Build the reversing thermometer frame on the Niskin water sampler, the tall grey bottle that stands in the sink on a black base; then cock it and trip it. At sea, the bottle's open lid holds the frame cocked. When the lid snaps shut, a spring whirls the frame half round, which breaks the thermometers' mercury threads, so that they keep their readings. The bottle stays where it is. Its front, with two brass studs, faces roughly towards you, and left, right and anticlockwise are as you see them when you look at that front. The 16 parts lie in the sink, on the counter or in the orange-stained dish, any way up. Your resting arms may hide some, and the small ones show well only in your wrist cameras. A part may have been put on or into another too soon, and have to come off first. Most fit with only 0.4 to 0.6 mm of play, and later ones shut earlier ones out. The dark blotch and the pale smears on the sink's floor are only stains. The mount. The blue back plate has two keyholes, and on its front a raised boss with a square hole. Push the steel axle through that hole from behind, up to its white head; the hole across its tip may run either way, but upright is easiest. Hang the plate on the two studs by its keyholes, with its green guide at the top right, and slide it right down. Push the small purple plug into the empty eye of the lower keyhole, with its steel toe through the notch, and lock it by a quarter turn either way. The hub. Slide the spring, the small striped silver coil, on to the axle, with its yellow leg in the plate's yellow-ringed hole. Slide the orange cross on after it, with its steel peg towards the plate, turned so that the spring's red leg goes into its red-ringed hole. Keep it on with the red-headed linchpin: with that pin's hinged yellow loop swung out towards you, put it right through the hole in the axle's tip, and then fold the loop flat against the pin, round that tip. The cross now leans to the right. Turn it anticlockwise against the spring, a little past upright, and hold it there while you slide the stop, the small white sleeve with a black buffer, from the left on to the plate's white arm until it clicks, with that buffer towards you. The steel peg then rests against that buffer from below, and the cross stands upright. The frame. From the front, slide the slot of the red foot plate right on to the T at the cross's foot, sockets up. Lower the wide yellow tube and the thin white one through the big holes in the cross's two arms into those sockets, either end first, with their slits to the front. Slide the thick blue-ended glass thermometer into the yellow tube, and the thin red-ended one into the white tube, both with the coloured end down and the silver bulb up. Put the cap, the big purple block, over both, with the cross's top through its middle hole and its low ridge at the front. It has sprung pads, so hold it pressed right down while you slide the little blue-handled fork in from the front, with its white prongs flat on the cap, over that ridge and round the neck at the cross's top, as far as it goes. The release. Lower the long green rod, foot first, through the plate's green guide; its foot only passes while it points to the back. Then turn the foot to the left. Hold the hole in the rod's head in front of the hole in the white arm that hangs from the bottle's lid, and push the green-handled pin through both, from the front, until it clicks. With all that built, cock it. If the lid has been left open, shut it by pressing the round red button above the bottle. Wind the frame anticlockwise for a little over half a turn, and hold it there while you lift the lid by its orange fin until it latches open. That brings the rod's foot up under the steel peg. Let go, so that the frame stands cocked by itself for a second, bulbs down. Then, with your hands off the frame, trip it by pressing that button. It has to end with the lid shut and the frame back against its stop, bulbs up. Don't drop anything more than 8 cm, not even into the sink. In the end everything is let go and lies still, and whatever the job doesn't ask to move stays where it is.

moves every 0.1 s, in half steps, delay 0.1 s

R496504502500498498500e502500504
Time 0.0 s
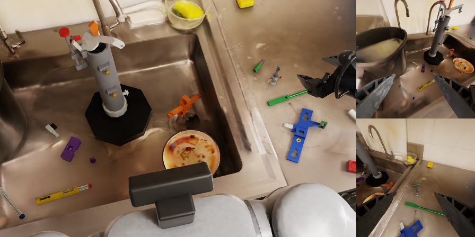C564 R582691380455557569583498556082e619659259 L389697307511561579599499487083e425652192

R482512504498490496500e504498518
R461526507495480490500e511496539
R445540509491472483500e513494559
R431550510490464479500e515492578
R423560507488456473500e512488593
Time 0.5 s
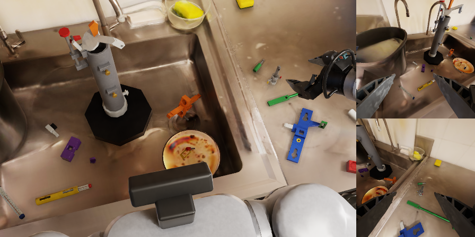C564 R572699381450566556570492571082e620657270 L389697307511561579599499487083e425652192

R421568503487450467500e507482605
R424572499487446461500e498476614
R434572496488444455500e488470621
R448570496488444449500e477464625
R466568497487444443500e465462623
